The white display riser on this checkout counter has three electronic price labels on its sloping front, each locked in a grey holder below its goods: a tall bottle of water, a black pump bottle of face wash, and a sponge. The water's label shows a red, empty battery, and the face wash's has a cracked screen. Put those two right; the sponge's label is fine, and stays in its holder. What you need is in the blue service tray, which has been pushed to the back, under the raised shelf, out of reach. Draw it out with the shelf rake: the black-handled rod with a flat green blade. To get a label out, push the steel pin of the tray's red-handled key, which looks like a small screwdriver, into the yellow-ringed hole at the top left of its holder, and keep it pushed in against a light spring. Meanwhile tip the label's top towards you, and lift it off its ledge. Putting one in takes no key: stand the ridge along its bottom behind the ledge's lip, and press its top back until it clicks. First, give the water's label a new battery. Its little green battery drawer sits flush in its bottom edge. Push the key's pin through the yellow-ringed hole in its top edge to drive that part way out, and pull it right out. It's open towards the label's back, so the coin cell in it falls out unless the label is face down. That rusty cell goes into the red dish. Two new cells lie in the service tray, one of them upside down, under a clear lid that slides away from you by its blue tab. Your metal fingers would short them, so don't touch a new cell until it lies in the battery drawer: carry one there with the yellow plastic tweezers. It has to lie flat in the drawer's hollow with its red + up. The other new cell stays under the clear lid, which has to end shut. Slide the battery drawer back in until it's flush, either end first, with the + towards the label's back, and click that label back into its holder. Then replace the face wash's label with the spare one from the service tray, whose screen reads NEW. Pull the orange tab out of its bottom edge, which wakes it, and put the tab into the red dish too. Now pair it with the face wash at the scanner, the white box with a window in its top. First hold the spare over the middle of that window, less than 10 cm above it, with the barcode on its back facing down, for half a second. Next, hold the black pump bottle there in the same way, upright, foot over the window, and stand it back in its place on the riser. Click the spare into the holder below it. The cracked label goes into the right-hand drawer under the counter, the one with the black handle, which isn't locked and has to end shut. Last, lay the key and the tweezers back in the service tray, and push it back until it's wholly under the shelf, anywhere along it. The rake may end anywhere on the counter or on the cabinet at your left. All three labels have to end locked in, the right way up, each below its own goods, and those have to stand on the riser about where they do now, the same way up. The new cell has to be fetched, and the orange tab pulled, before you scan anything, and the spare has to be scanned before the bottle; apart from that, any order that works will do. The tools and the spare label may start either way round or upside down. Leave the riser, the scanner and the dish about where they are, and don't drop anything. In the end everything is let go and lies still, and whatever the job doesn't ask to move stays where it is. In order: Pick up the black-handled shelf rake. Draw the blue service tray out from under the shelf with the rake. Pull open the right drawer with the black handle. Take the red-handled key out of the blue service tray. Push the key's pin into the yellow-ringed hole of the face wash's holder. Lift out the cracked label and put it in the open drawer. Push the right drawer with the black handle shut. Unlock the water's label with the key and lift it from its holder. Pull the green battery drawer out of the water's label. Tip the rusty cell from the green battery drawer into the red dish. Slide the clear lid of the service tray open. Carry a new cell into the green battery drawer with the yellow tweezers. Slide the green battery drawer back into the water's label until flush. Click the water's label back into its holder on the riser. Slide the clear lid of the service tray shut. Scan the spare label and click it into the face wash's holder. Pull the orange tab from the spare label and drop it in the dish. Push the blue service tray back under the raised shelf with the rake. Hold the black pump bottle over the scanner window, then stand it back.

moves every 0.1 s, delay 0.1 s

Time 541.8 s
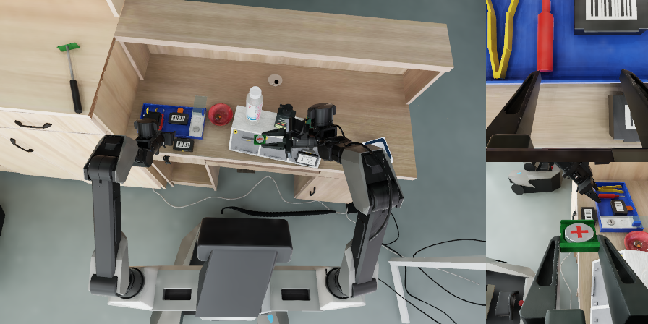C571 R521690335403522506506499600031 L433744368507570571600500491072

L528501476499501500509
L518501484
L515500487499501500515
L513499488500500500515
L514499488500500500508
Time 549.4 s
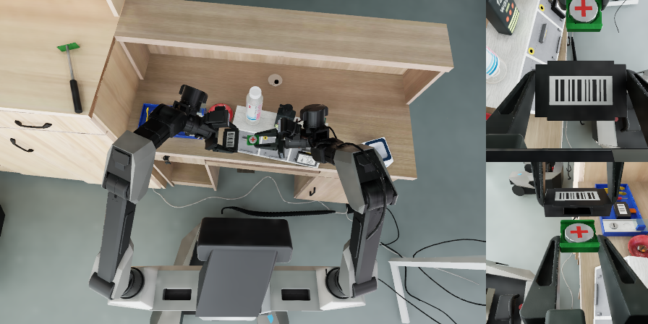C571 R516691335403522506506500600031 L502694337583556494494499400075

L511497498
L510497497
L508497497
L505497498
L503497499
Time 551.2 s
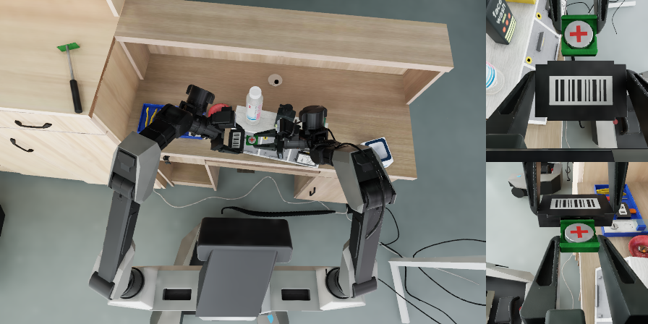C571 R515692336402521507507500600031 L506694336583556493492499400075

R499502499
hold
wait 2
R499499500500499499490
R497499501
R496499501
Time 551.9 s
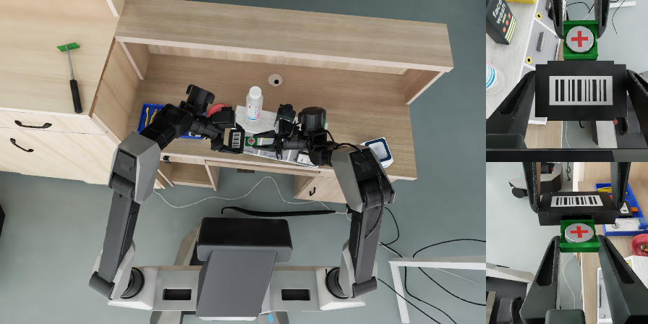C571 R515693335402521507507501600031 L506694336583556493492499400075

R495500501
R495501500
R495501501
R494501500
R492501500
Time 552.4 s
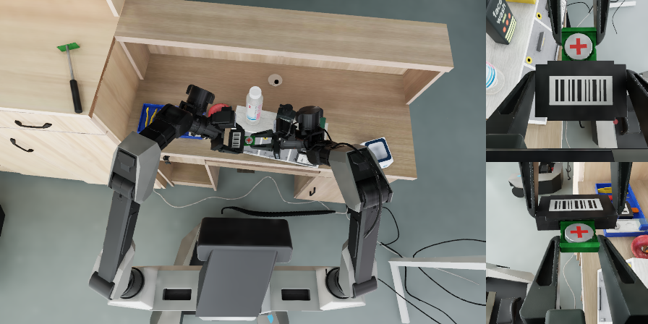C571 R513693336403521507507502600031 L506694336583556493493499400075

R492500500
R491500500
R490500499
R490500499
R492499498 L502499498
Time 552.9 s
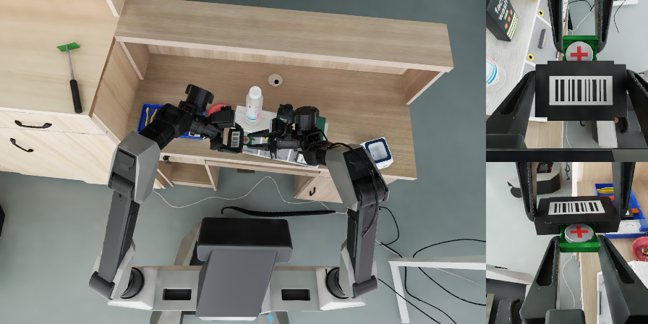C571 R510694336403522507508501600031 L506694337582557494494499400075

R495499498 L502499499
R496498498 L502499499
R497498499
R497499499
R497499499
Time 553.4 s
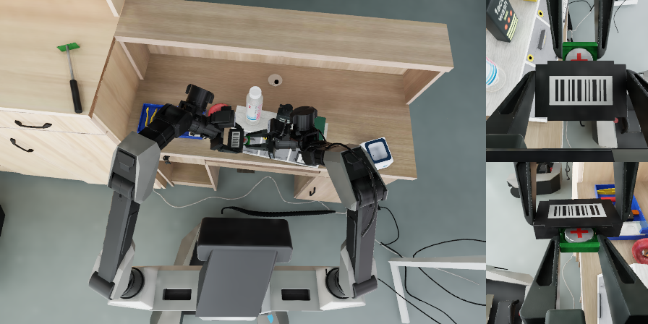C571 R509694336403522507507501600031 L506694337582557494493499400075

R497499499
R498499499
R498499499
hold
hold
hold
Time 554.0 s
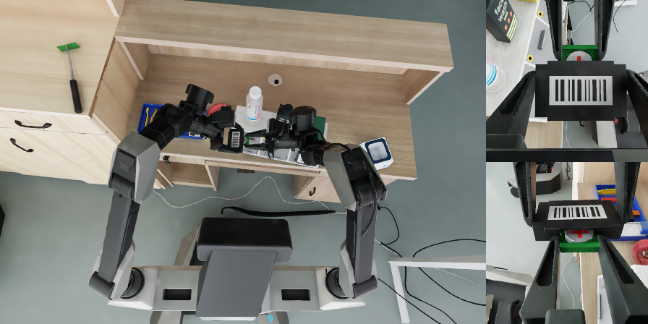C571 R508694336403522507507501600031 L506693336582557494493499400075

hold
R500500500500500500516
R500500499500500500516
R500500500500500500514
L498501500
R502500501 L498501500
L498501500
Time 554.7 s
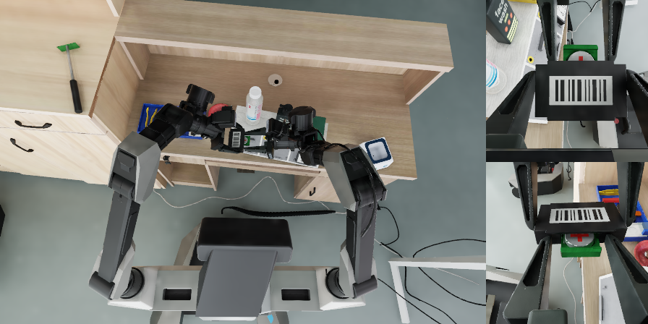C571 R508694336403522506507502600045 L506693336582556494493499400075

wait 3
R512499500500501499500
R522498499500501497500
R521497500 L498502501
R512496502500501499467 L498502502
R504498501500501500467 L498501502
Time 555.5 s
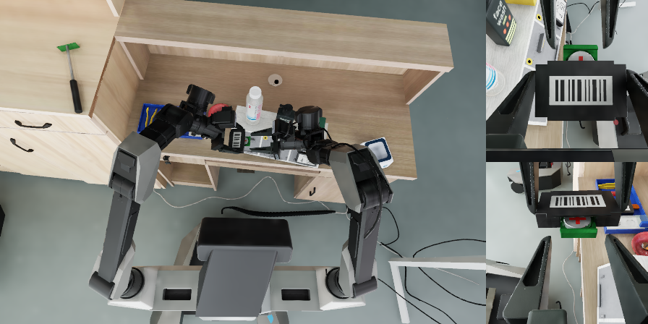C571 R513694335403524507507501600040 L507693336583556493492499400075

R502499500500500500479 L498500501
L499500501
hold
hold
hold
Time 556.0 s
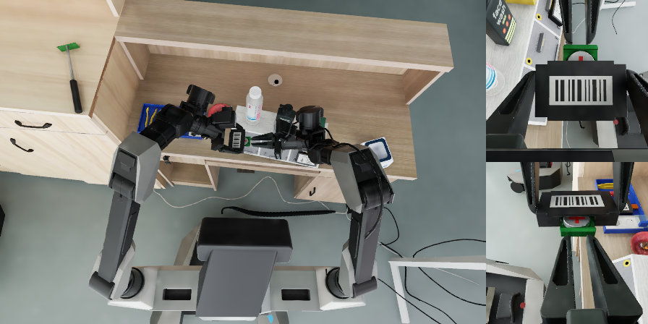C571 R514693335403524507507501600013 L507693336583556493492499400075

R495501501
R490502501
R487503501
R486505500
R491505499
R492505499
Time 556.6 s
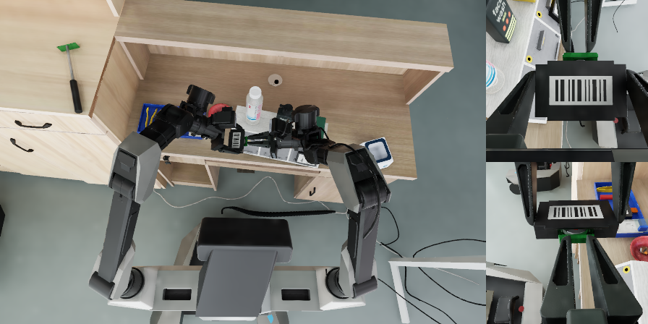C571 R511693336403524507507500600013 L506694336582557493493499400075

R492505500
R491505500
R491505500
R490505499
R490504499
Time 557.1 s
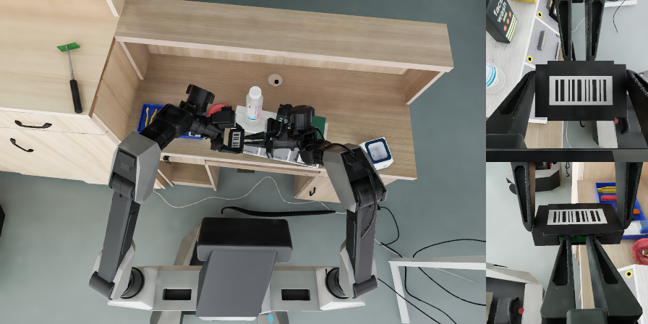C571 R508694336403524507507501600013 L506694336582556494493499400075

R492503498
R493503497 L502499498
R494502497 L503499498
R494502497 L503499498
R494502497 L503499498
R494502497 L503500498
R494502497 L503499498
R494501498 L503499498
R495501498 L503499498
R495501497 L503499498
R509497495501500500500 L503498498
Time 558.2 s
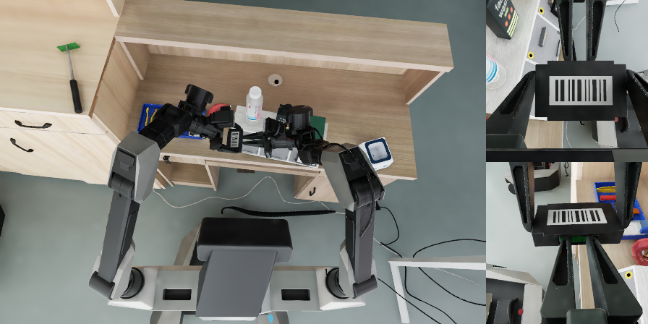C571 R507695337403524508508501600013 L505694337582557494494499400075

R524494494502501499500 L503498498
R534491495502502499500 L502499499
R526491497505504497509 L497501503493495500490
R516493497508506496509 L495503505486491499490
R507495494508505496511 L496503504483490498490
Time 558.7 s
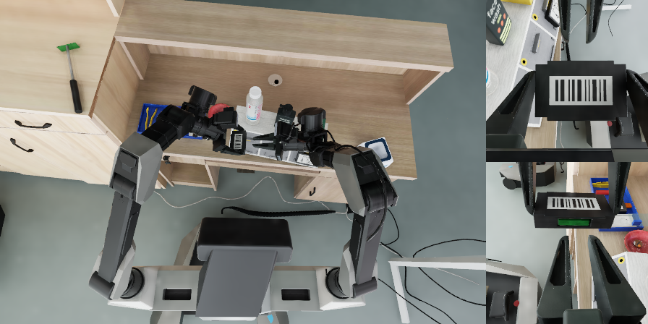C571 R515693335404526511510495599018 L508693335583555492495492400075

R503496494507504497506 L497504504483490499490
R502496495507504497508 L498505503483491499490
R502497495507504497505 L498505503482491499490
R501497494506504497508 L497505503482491499490
R501497494506504497505 L497504504483491499490
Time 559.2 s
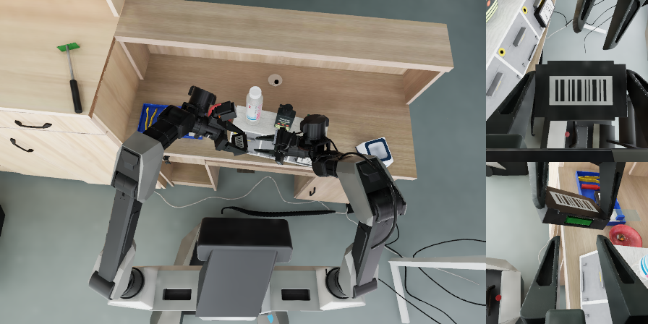C571 R516692333407530521517484597031 L509694335586550488508465407075

R500497494506503497508 L497504504483491499490
R500498495506503497505 L497505503482491499490
R500498495507504497508 L496506502481492500490
R501498495507504497505 L496506502481492500490
R500498494506503497508 L497506503481492500490
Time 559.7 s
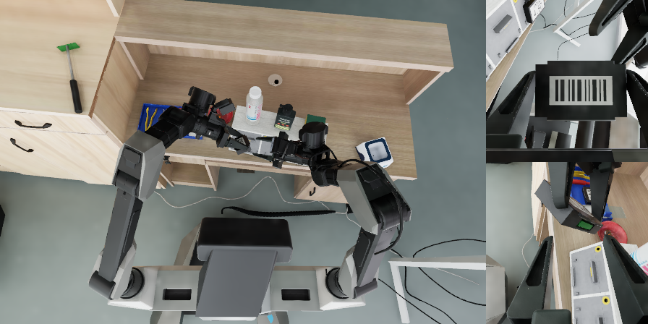C571 R516692330411533531522472593043 L510694335589544485520436426075

R500498495506503497505 L497504503482493500490
R500498495506503497508 L496504502482493500490
R501498495506504497505 L496504503481492500490
R501498495506504497508 L496505503481493501490
R500498494506503497505 L496505502481493501490
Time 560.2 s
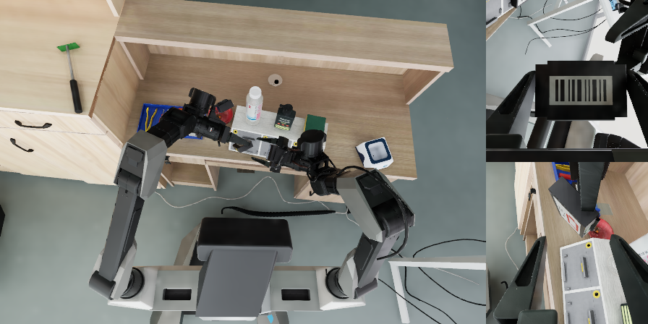C571 R516691329415534540526462589055 L510695335591538482526416453075

R500498494506503497508 L497505502481493501490
R500498494506504497506 L496504503482494500490
R500498494506504497508 L496504503481494500490
R500499494506503497505 L496504503481494501490
R500499495506503497507 L496505503481494501490
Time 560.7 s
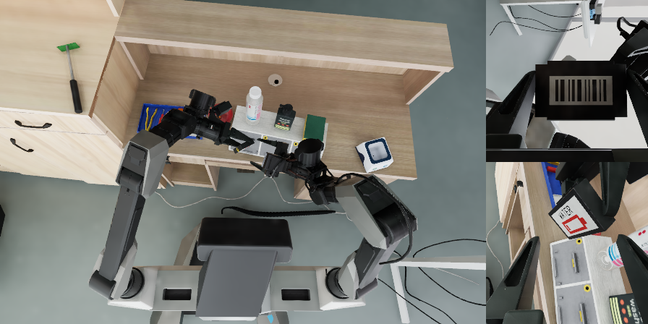C571 R515691327420534549529451582066 L511695334592533479530406486075

R500499495506503497505 L496505502481494501490
R500499494506503497508 L495505502481495501490
R500499494506503497506 L495505502480495502490
R500499494506504497508 L495505503480495502490
R500499495506504497505 L496504503481495502490
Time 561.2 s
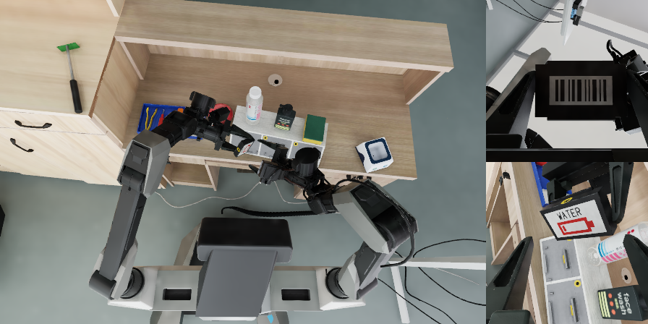C571 R515690325425533557531441575078 L511697334593527476532408520075

R499499494506503497508 L495503503481495502490
R499499495506503497506 L495503502481496501490
R499500495506503497508 L495504502481496501490
R499501495506503497505 L495506502480496502490
R499503495505503496508 L495505502488497502490
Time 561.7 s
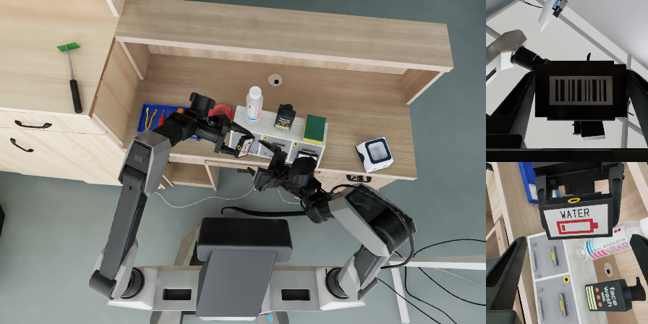C571 R515689323430529565533432566090 L511697334594521473532421551075

R498504496505503496505 L496504503496499501490
R496504500503503497507 L496503503
R494505503502502498500 L496503504
R494505505 L496502504
R494505505501501499500 L495501504
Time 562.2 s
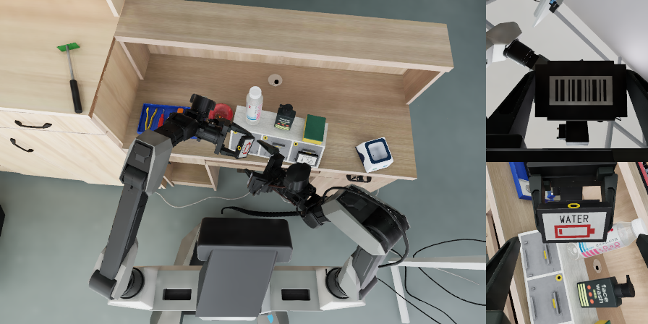C571 R513690323434528570533426559100 L511698333594520472533425557075

R495505506 L496501502
R494505505502501498500 L498501501
R496504505
R498503502
R501502502
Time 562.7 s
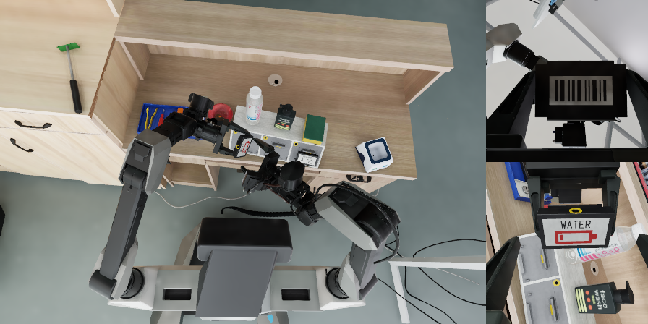C571 R510691325436527572532425557100 L510698334594520473533425557075

R501502501
R501502501
R501502501
R502502501
R502502501
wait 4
R496503506499500500490
R493505511499500500490
R492506512499500500494
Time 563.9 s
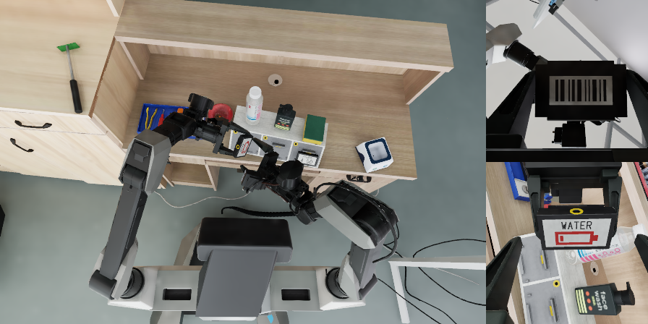C571 R510691326436527572532424557096 L510698334594520473533425557075

R493506510
R494505508
R496504505
R496503505
R495503505
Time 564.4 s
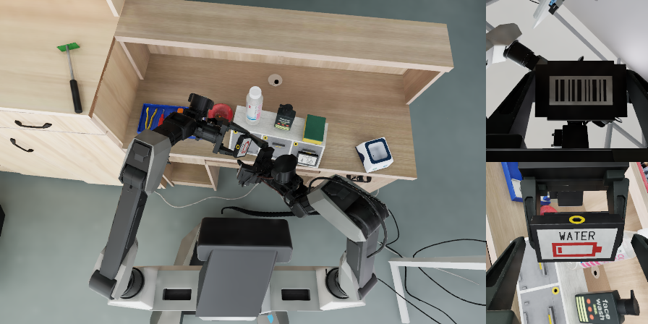C571 R507693330436528572532425557091 L510698334594520473533425557075

R494502506
R495503505
R497502503499500501460
R498501501499500501460
R499500500499500500460
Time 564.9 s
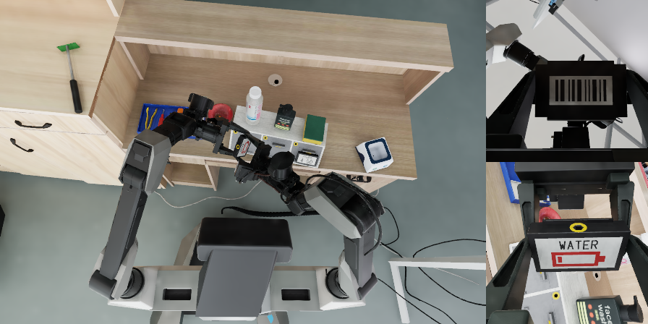C571 R505694332436528572532425558078 L510698334594520473533425557075

R500499500500500500460
R499499500500500501460
R500499500500500501460
hold
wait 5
L500500500500500500524
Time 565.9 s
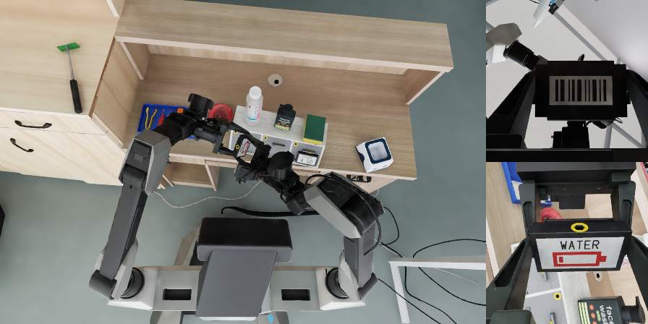C571 R505695332436528571532426558076 L509698334594520473533425558075

L500500500500500500524
L500500500500500500520
hold
hold
hold
